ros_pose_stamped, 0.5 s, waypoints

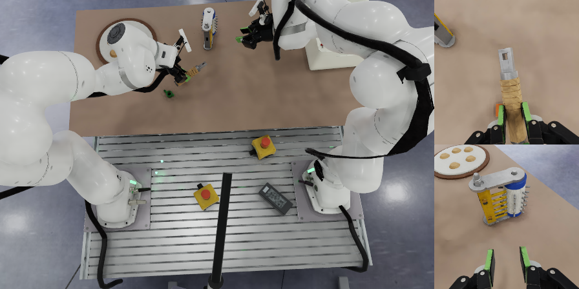R 512 -108 99, 37 70 -62, 88 -47 -1, 40. L 368 117 73, 9 -47 -88, -89 -43 13, 29. Camera -219 21 1083, 29 -1 -96, -6 -100 -1
right_pose: {position: {x: 0.5122, y: -0.1080, z: 0.0994}, orientation: {x: -0.773, y: -0.460, z: -0.372, w: 0.228}}
right_gripper: {position: 0.0404}
left_pose: {position: {x: 0.3685, y: 0.1174, z: 0.0734}, orientation: {x: 0.829, y: -0.502, z: 0.165, w: 0.181}}
left_gripper: {position: 0.0289}

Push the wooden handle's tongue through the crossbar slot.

right_pose: {position: {x: 0.5123, y: -0.1080, z: 0.0993}, orientation: {x: -0.773, y: -0.461, z: -0.372, w: 0.228}}
right_gripper: {position: 0.0401}
left_pose: {position: {x: 0.3855, y: 0.0864, z: 0.0724}, orientation: {x: 0.875, y: -0.295, z: 0.111, w: 0.367}}
left_gripper: {position: 0.0000}
